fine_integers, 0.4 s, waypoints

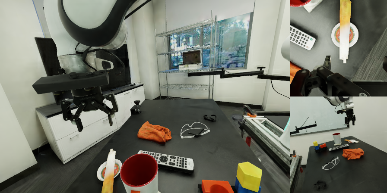R 677 189 180, 1 0 -100, 90 43 1, 88. Camera 425 455 360, 28 -92 -28, -96 -25 -12
67651,18915,18045,16776,26422,130,8760

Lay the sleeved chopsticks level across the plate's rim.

66831,19007,18029,16631,26674,-15,8759
